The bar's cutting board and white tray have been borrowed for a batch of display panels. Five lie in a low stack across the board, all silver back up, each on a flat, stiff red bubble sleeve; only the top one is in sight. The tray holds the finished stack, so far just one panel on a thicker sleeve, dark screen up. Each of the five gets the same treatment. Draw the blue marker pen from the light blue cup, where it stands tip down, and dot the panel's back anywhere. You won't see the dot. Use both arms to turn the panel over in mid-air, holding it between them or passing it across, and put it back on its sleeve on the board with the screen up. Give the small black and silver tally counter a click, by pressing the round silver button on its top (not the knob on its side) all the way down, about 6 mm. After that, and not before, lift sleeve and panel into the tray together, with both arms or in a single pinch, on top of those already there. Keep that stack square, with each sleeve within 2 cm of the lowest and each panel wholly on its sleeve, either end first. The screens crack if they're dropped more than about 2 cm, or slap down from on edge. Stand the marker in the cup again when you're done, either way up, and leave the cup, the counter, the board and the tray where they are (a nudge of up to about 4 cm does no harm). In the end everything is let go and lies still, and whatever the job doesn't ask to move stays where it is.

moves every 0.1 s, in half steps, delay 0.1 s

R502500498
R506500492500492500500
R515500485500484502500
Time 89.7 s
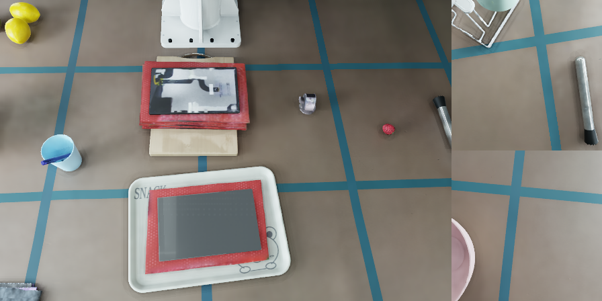C565 R281649348503600497401502488088 L709644359502600505401502514087

R527500473500474502500
R539500461500462504500
R552498452502450504500
R564500442502438504500
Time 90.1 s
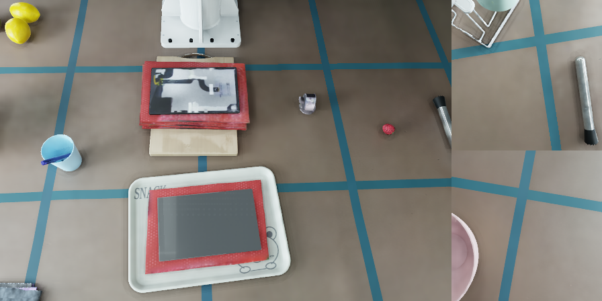C565 R285649345502600498403501477088 L709644359502600505401502514087

R579500433502428506500
R591502427502420506500
R605502422502412506500
R617504418502404506500
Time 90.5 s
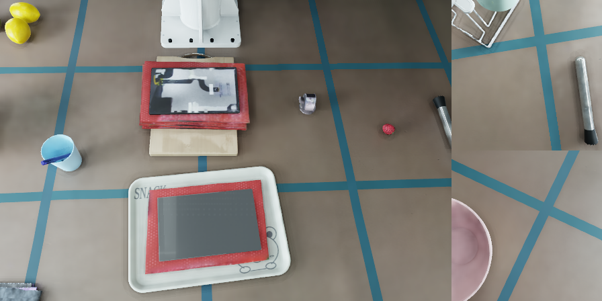C565 R294649337500600499414500448088 L709644359502600505401502514087

R631506417504396506500
R643508417504390504500
R655510418504386504500
R667512420504382504500
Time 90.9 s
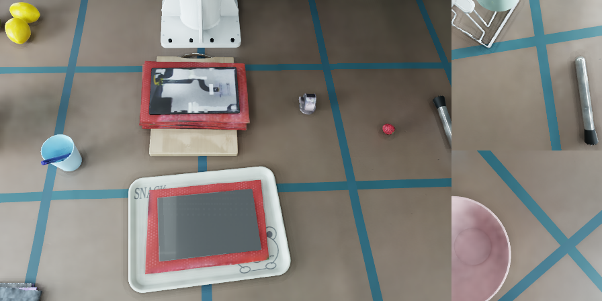C565 R310650327498600500444499417088 L709644359502600505401502514087

R677514425504378504500
R685514431504376502500
R691516437504376502500
R696516445504376502500
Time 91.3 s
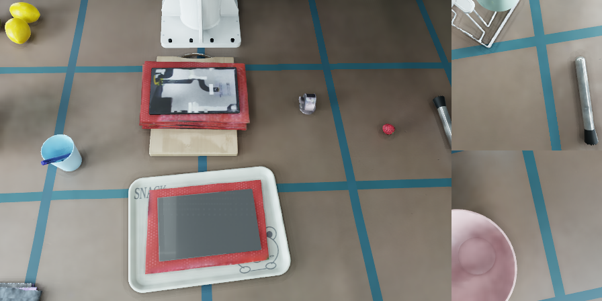C565 R331651318497600500492500400088 L709644359502600505401502514087

R700518453504376500500
R702518464504378500500
R701518472504380500500
R699516479504384498500
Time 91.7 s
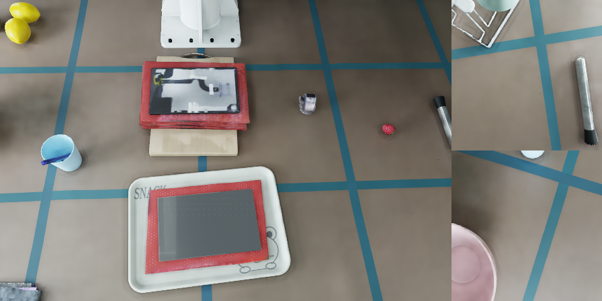C565 R355653312497600500542501409088 L709644359502600505401502514087

R695516487504388498500
R688514493502394498500
R678514501502400498500
R668512504502406498500
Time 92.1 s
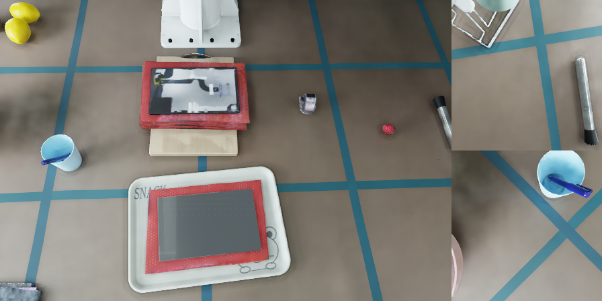C565 R378655311497600500578502438088 L709644359502600505401502514087

R654510510502414496500
R638508511502424496500
R622506513502434496500
R602506512500444498500
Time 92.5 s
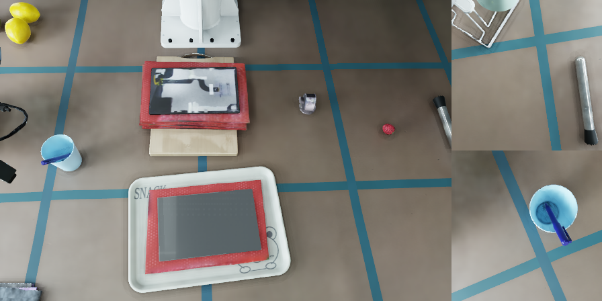C565 R396656312499600500595501469088 L709644359502600505401502514087

R582504511500456498500
R558504508500468498500
R538502507500480500500
R522500505500488500500
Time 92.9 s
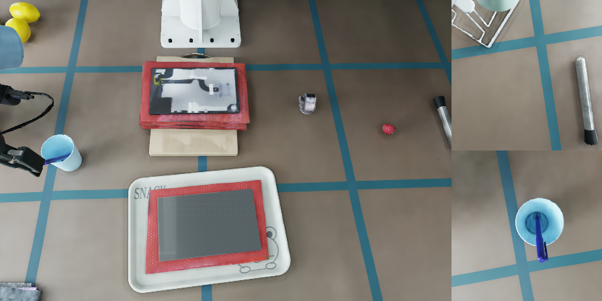C565 R405657313500600500599500485088 L709644359502600505401502514087

R512500502500494500500
R508500502
R506500500
hold
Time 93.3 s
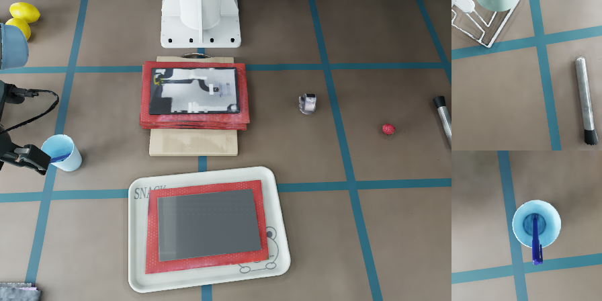C565 R406657313500600500599500488088 L709644359502600505401502514087

hold
hold
hold
hold
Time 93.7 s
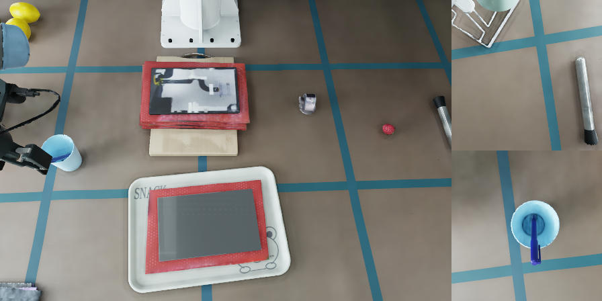C565 R407657313500600500599500488088 L709644359502600505401502514087

hold
R498510506500500500460
R500520510500502500460
R499530516500502500460
R497538520
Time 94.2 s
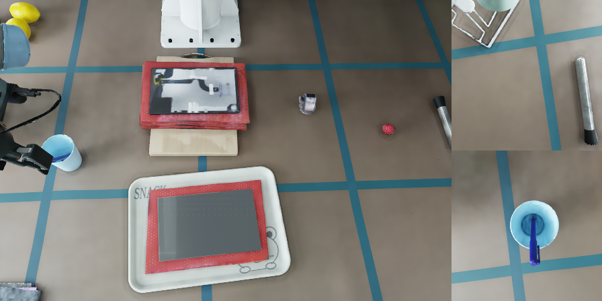C565 R407658314500600500599500488076 L709644359502600505401502514087

R497542522500504500461
R497544522500504500476
R499544522500504500489
R499544524500504500488
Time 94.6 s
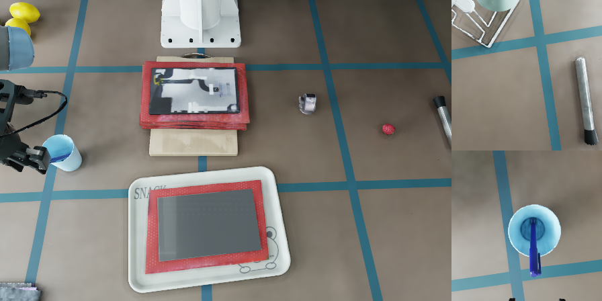C565 R407663316500600500599500487040 L709644359502600505401502514087

R499544524
R499544524502504500500
R499544524
R499542526
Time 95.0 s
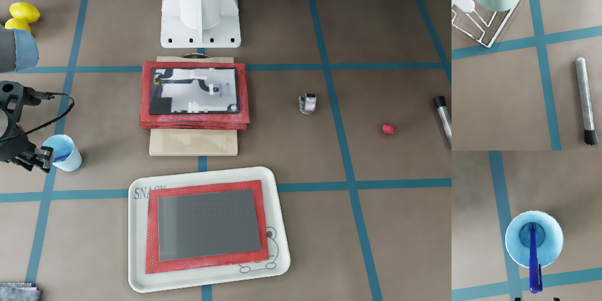C565 R408668319500600500599500486036 L709644359502600505401502514087

R499540524
R499536522
R499530520
R499526518
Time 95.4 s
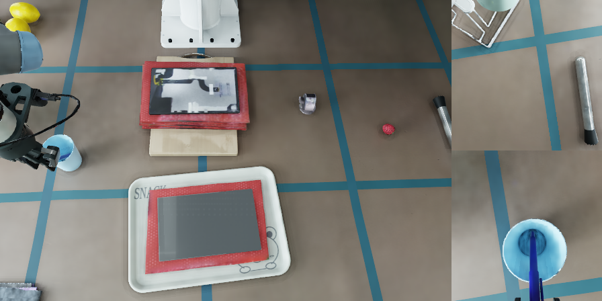C565 R408672321500600500599500485036 L709644359502600505401502514087

R497520514500500502464
R498516510500500502464
R498510506500500502464
R498506504
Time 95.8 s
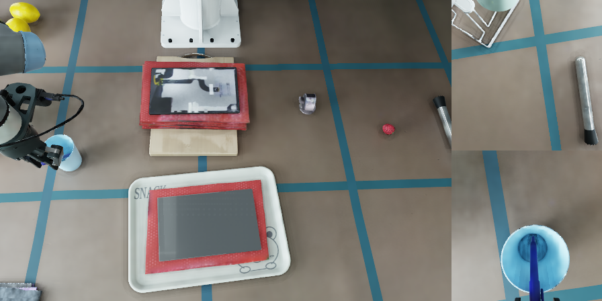C565 R408674323500600500599500485024 L709644359502600505401502514087

R498504502500500500476
R496502502500500500488
R498502502500500500488
R498502502500502500488
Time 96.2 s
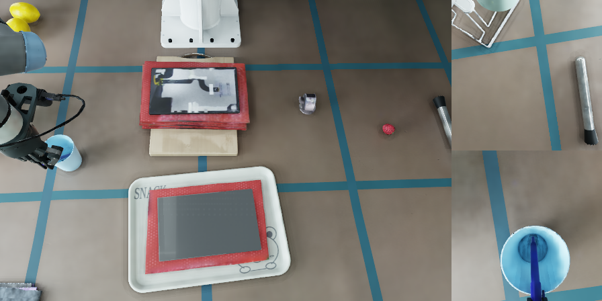C565 R408675323500600500599500485012 L709644359502600505401502514087

R498492502
R498480502
R498470502
R500460500
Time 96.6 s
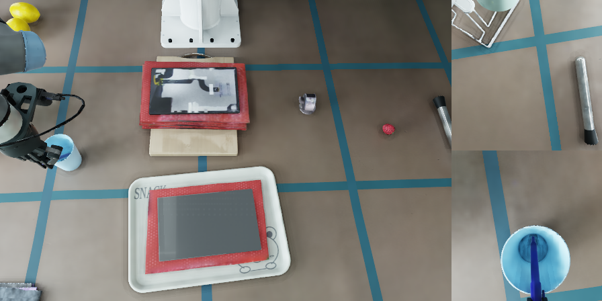C565 R408674324500600500599500485012 L709644359502600505401502514087

R498454496
R498452496
R500450496
R500448496
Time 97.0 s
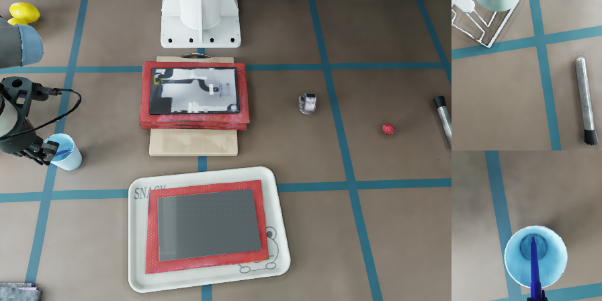C565 R408669324500600500599500484012 L709644359502600505401502514087

R500448496
R500448496
R500450496
R502450496
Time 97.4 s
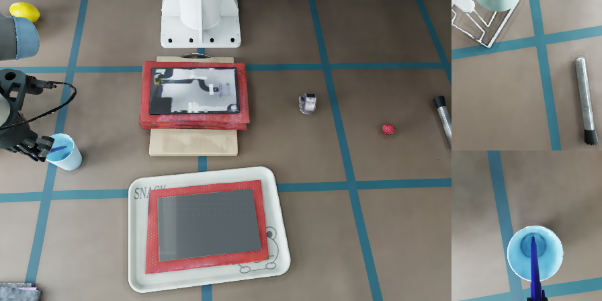C565 R408664324500600500599500484012 L709644359502600505401502514087

R502450496
R502450496
R500448496
R500448496
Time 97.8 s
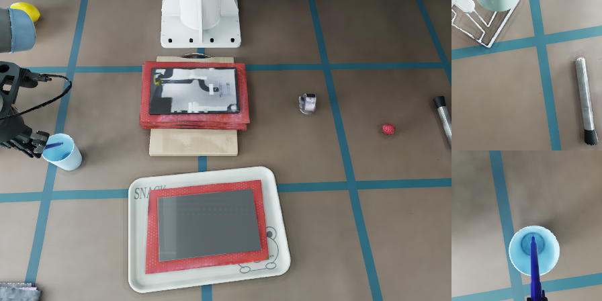C565 R408658324500600500599500484012 L709644359502600505401502514087

R500448496
R500448496
R500450496
R500450496
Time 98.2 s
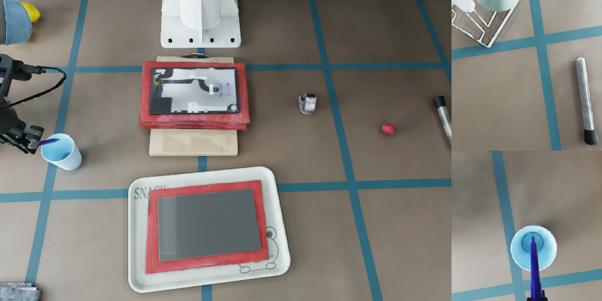C565 R408653324500600500599500484012 L709644359502600505401502514087

R500460496
R500470496
R500480498
R502488498
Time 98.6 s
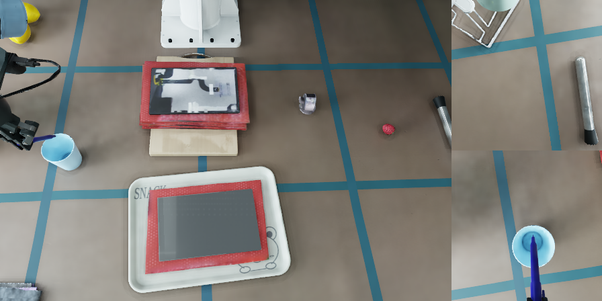C565 R408649324500600500599500484012 L709644359502600505401502514087

R502492498
R502494496
R500496498
hold
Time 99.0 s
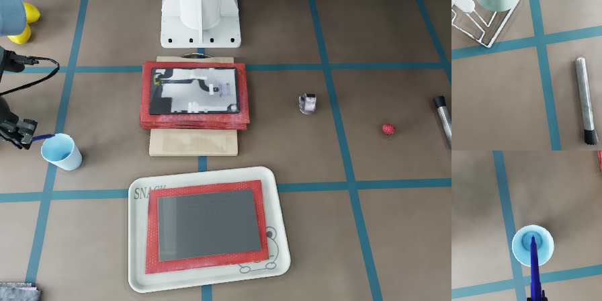C565 R408648323500600500599500484012 L709644359502600505401502514087

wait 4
R502502502
R508504504500504500490
R518506511500510502490
R529510519500516502490
R545512528502524502490
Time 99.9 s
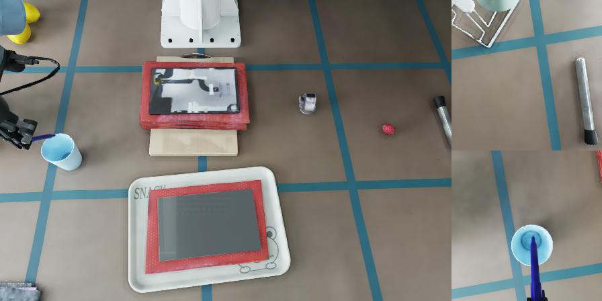C565 R409648324500600500598500482012 L709644359502600505401502514087

R557514536502530502490
R568516545502538502490
R578518553500544502490
R588518561500550504490
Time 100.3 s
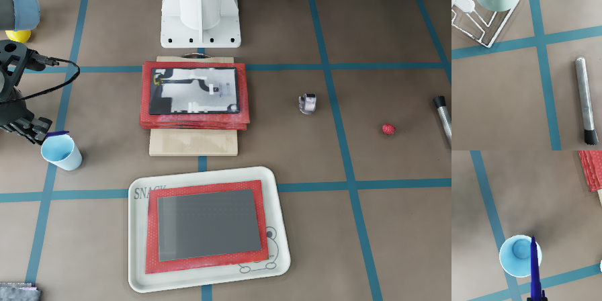C565 R415650328499600500595501469012 L709644359502600505401502514087

R593520570500554504490
R599520576500558502490
R603518582498562502490
R605518586498564502490
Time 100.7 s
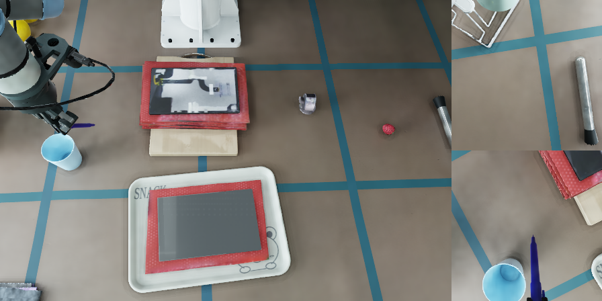C565 R426652336498600501585502448012 L709644359502600505401502514087

R607516592498566502490
R606514596498568500490
R604512598498568500490
R600510600498568500490
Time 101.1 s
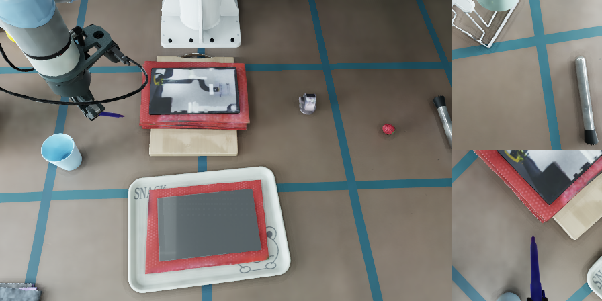C565 R439654347497600500568502426012 L709644359502600505401502514087

R596508600498566498490
R592506598498564498490
R586504595498562498490
R581502591500558498490
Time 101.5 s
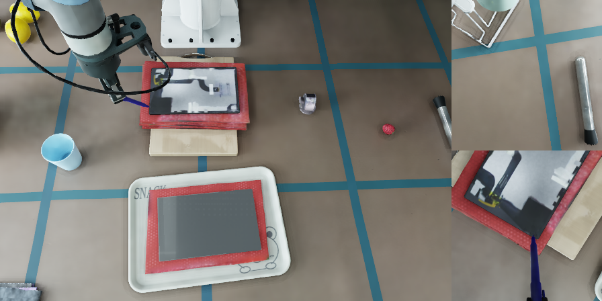C565 R450655359498600500545501411012 L709644359502600505401502514087

R573500585500554498490
R565500579500550498490
R555498570500544498490
R546498560500536498490
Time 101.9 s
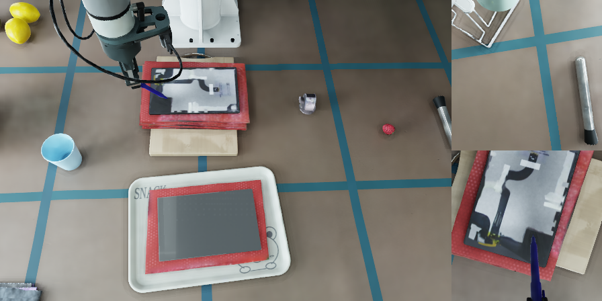C565 R459655368499600500524501403012 L709644359502600505401502514087

R536498549500530498490
R527498535500520498490
R517500523500514498490
R511500514500508498490
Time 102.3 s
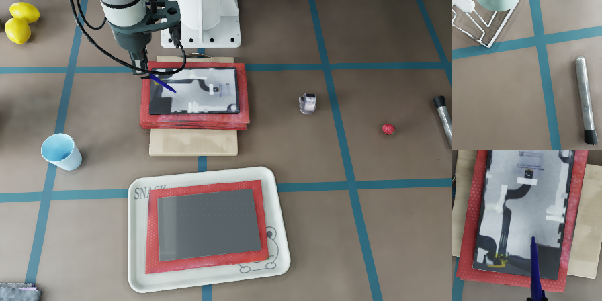C565 R463655374500600500513500401012 L709644359502600505401502514087

R506500508
R504500506
R502500504
hold
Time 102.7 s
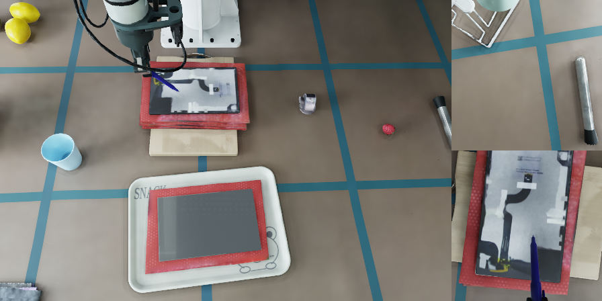C565 R464655374500600500511500401012 L709644359502600505401502514087

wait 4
R500504500
R500508500
R500510500
R500514498
R500514498
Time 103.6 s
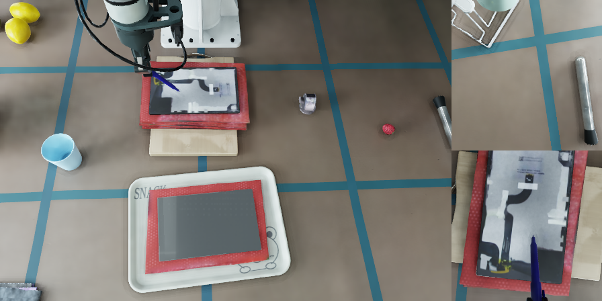C565 R464655375500600500511500401012 L709644359502600505401502514087

R500514498
R500512500
R500510500
R500510500
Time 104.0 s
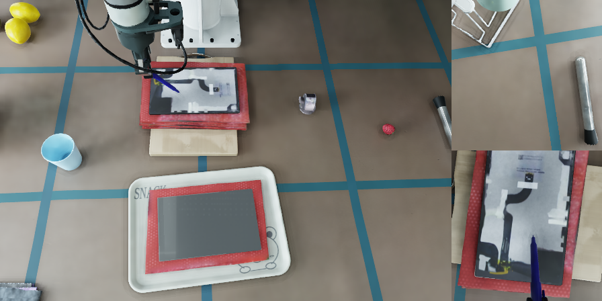C565 R464657375500600500511500401012 L709644359502600505401502514087

R500510500
R500510500
R500510498
R500510498
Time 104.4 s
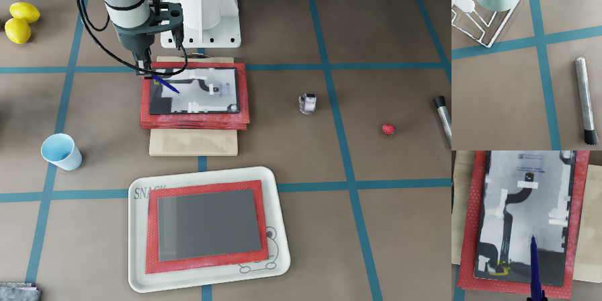C565 R464658375500600500511500401012 L709644359502600505401502514087

R498510498
R498510500
R498510500
R500510500
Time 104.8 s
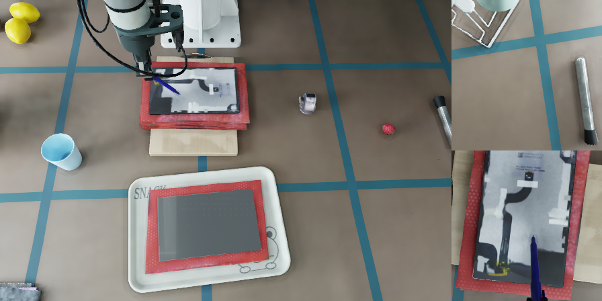C565 R464659375500600500511500401012 L709644359502600505401502514087

R500508500
R500506500
R500506500
R500506500
R500504500
R500504500
R500504500
R500504500
R500504502
R500504502
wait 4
R500492502
R500482502
R500472502
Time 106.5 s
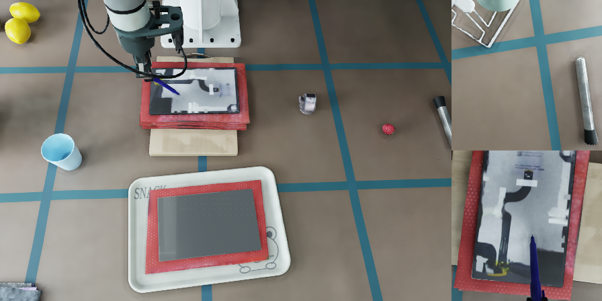C565 R463659375500600500511500401012 L709644359502600505401502514087

R502462500
R502456498
R500454496
R500464496
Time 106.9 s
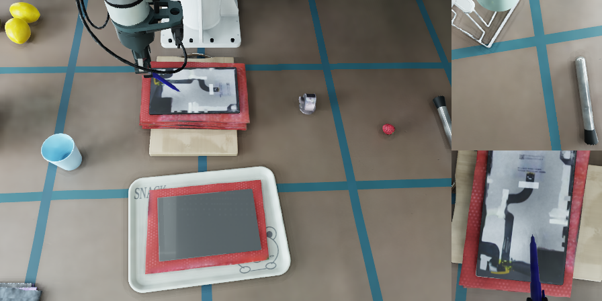C565 R464655375500600500511500401012 L709644359502600505401502514087

R500474496
R500484496
R500490496
R500494498
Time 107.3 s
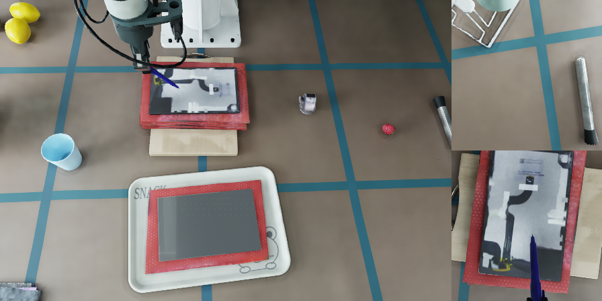C565 R464652375500600500511500401012 L709644359502600505401502514087

hold
hold
hold
hold
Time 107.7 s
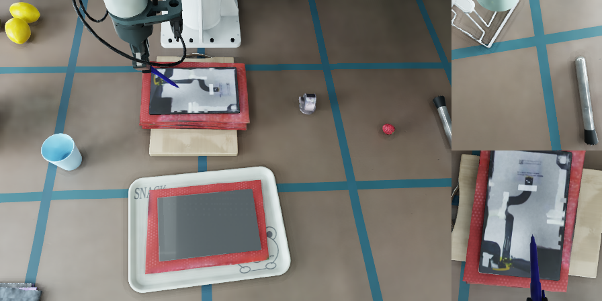C565 R464651375500600500511500401012 L709644359502600505401502514087

hold
R496502498500502502490
R486504489500512502490
R469504475502526504490
R445504460504544506490
R424504445506562508490
R402504432506580508490
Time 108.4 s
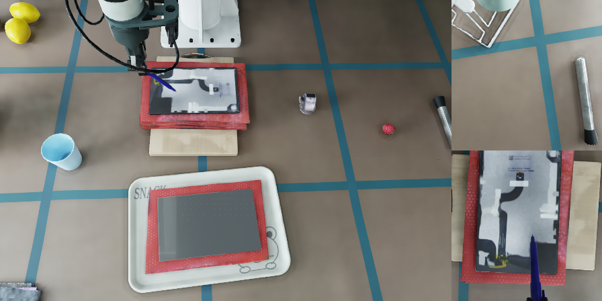C565 R460652371499600501499501400012 L709644359502600505401502514087

R387502422508594510490
R371498415508608510490
R361494413508616510490
R353490412508624510490
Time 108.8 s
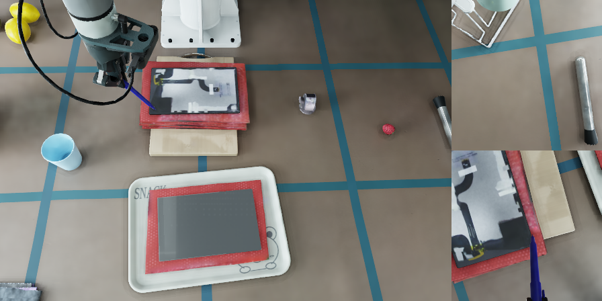C565 R446652362496600505460503409012 L709644359502600505401502514087

R349486414508626510490
R349482418508626510490
R355480426508624510490
R362478435508616510490
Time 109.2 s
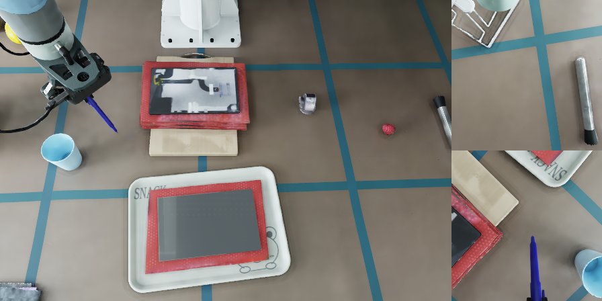C565 R429650351496599510419503441012 L709644359502600505401502514087

R376478443506606508490
R392478454506594506490
R411482463504576504490
R435486474504556504490
